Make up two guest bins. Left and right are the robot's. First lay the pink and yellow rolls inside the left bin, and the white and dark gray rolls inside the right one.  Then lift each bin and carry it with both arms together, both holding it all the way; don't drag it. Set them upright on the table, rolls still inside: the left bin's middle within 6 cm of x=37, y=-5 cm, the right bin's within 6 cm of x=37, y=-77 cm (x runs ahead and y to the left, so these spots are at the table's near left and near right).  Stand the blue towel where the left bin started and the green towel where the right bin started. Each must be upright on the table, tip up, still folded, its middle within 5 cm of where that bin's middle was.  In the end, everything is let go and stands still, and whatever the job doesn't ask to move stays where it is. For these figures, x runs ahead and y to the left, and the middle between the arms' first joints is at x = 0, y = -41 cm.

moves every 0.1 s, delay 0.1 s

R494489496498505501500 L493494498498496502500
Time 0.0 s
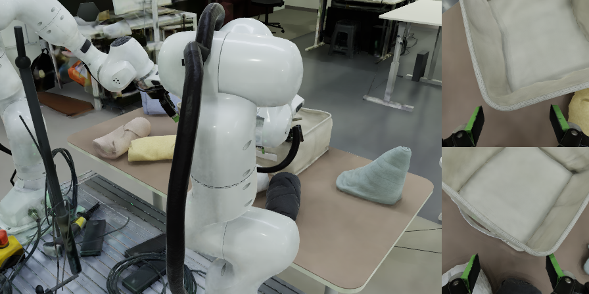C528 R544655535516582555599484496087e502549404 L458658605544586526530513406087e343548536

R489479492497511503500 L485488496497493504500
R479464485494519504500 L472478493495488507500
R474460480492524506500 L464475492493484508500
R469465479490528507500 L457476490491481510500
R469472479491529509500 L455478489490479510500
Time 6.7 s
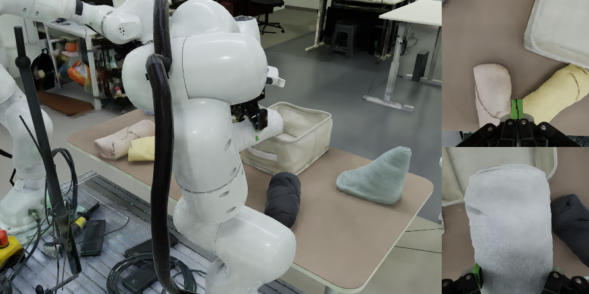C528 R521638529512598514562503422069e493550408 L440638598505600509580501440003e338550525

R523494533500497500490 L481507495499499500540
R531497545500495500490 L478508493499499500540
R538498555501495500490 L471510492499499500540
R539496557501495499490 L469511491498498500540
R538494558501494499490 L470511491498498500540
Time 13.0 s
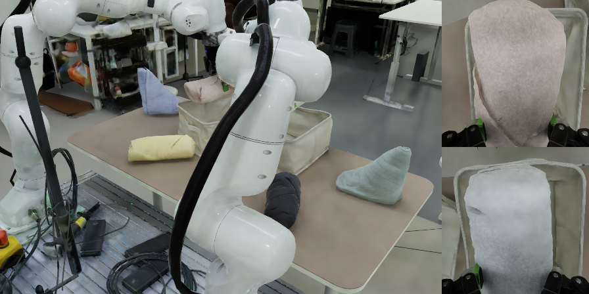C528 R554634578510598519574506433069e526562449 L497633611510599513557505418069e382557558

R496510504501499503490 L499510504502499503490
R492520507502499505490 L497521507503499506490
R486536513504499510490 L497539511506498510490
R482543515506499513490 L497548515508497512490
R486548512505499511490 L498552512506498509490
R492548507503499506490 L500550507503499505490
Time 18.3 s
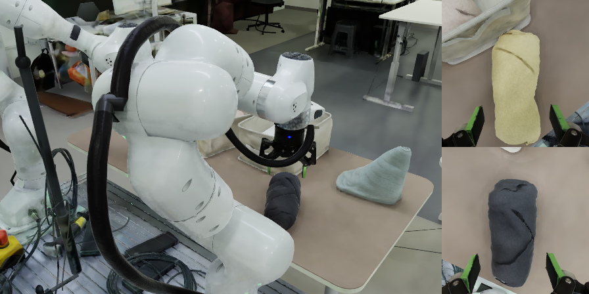C528 R544659494502599513599500484087e482554391 L448659571520598503515500401087e331550530

R500536502 L502536500
R500530502 L502529499
R499529501 L501528499
R500522501 L501522500
R500516501 L502516500
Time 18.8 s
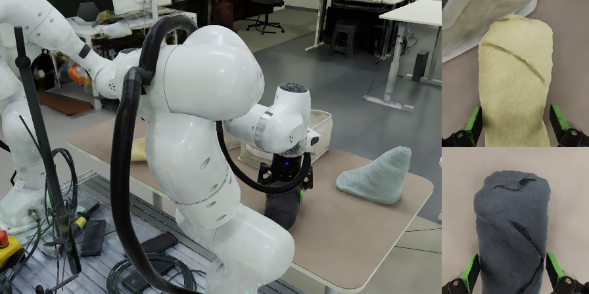C528 R544675494502599514599500484087e488551399 L448675571521598503515500401087e341548534

R500507502 L501507500
R499503501 L501503500
hold
hold
hold
R500500500500501500460 L500500500500501500460
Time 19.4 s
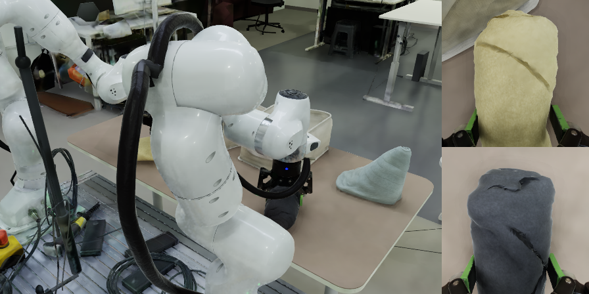C528 R544676494502599514599500484087e490550401 L448676571521598503515500401087e344548535

R500500500500501500460 L500499500500501500460
R500500500500501500460 L500499500499500500460
R500500500500500500460 L499500500499500501460
R500501499499500500460 L499501500500500501460
R500501499500500500460 L500501499500500501460
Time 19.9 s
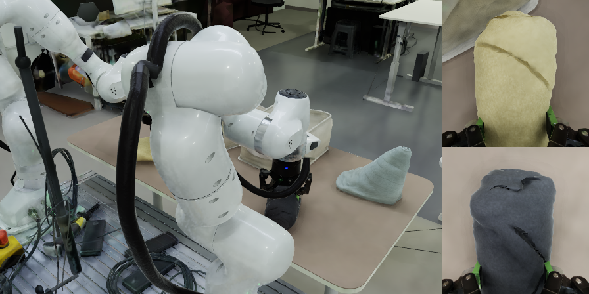C528 R544676495502599514599500484069e489551400 L448676571521598503514500401069e342548535

R500489499500500500460 L498490498500500500460
R500477499 L495479496
R500454500 L492458494
R500441501 L490447493
R500435504500501500490 L490440493
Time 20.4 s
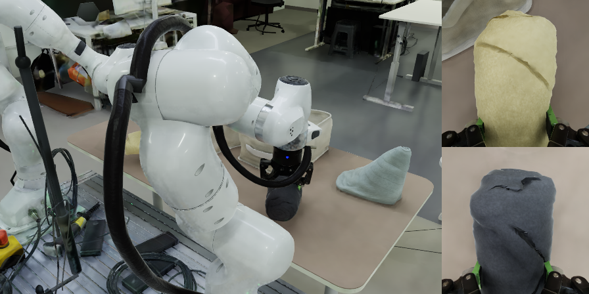C528 R544657495503599514599500484069e485553395 L445659568521598502514499401069e332550530

R501436507 L491439494
R505451527500505499490 L504448503500496500490
R508465543500509499490 L517458512500494499490
R511484560500512498490 L538478526500491499490
R513490565501513498490 L549487532500489498490
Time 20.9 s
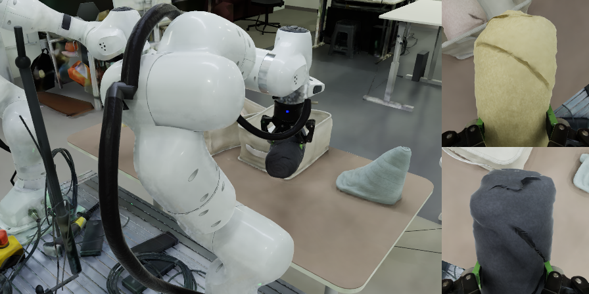C528 R546639511505599514596499472069e487553399 L450639572522597504522498403069e328552528

R513491567501512497490 L555492536500488498490
R511490566501512497490 L554490535500488498490
R513489566501513497490 L553488536501488498490
R512490566501513498490 L554489535501488498490
R512491566501513498490 L553491534500488497490
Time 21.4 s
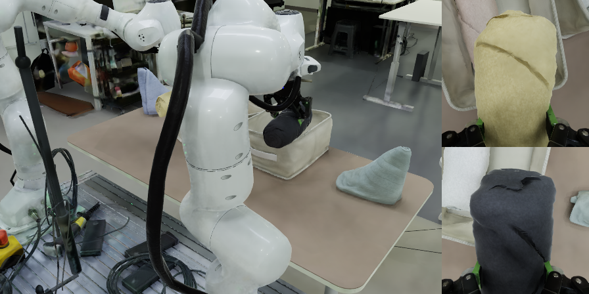C528 R551636545512598515587496450069e506551423 L478636590525597509543497410069e354549540

R513490566501513497490 L552490535500488497490
R511490557501511497490 L545490531500490498490
R508491549501510498490 L539491525500492499490
R506492531500507498490 L525492516500494499490
R505493520500504498490 L515493511501496499490
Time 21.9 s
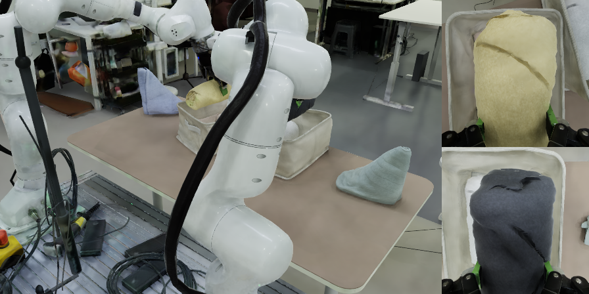C528 R556634572518597513576495435069e524558443 L500634605526596512558494419069e372552551

R502495508 L504494504
R502495503 L501495502
R501497500 L500496500
R501497501 L500496500
R501497501 L500496500
R501497501 L500496501
R500498500 L500497501
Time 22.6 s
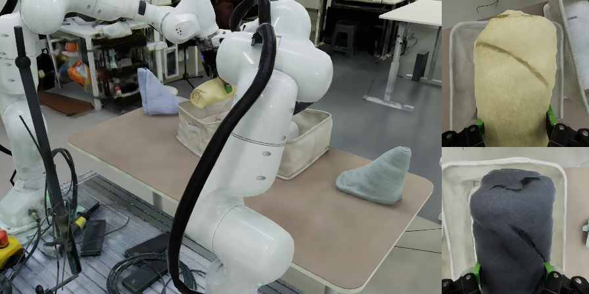C528 R556633574519597513575495434069e526561447 L501633606527595513559494419069e375553553

hold
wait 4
R504509497497500499490 L502509498497500500490
R509519494494500498490 L504519495494501499490
R515535492490501496490 L509534492489501498490
R518543491488501495490 L512541491487501496490
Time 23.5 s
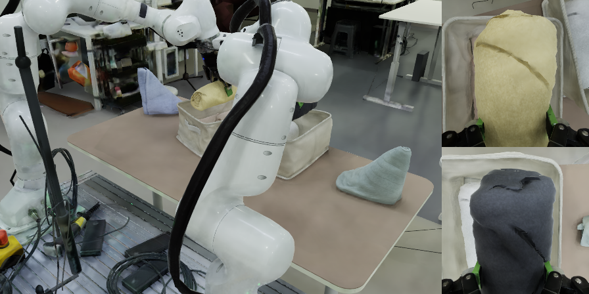C528 R560641571522597505574486434069e527563450 L502640604527596505559488420069e377554554

R515545493490501495490 L511542492489502497490
R511542497494501497490 L509538494492501497490
R505533499 L505529496496500498490
R501528501 L502524499
R500523501 L500522500
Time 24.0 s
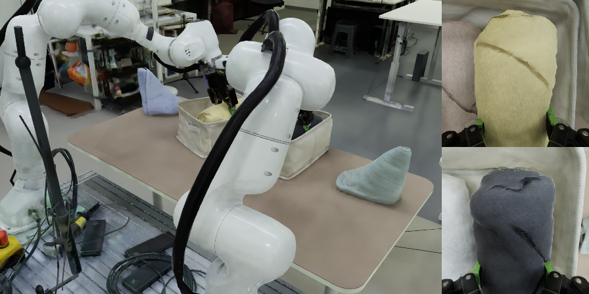C528 R564661568527596494572476435069e531569457 L505659602530595493558476422069e383558560

R500524501 L501522500
R500520502 L502519500
R500516502 L501514500
R500506501 L500506500
R500502501 L500502500
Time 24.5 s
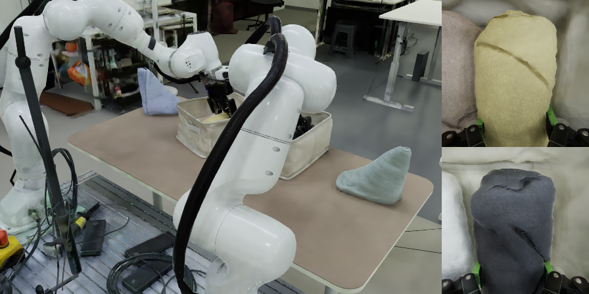C528 R565669568527596494572476435069e532571458 L505666601530595493557476422069e386560561

hold
hold
hold
hold
hold
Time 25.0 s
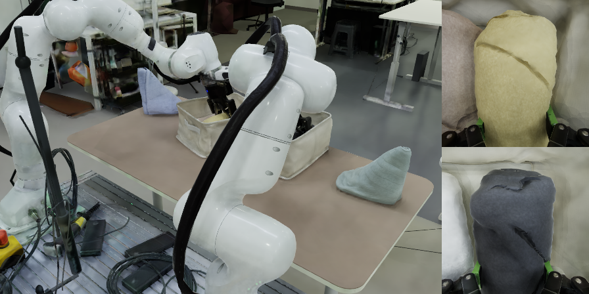C528 R565669568527596494572476435069e532571458 L506666601531595493557476422069e386560561

R500501501500500500518 L501500500500500500518
R500500500500500500518 L501500500500500500518
R500500500500500500518 L500500500500500500518
R500500500500500500512 L500500499500501500512
R497492501 L498495499
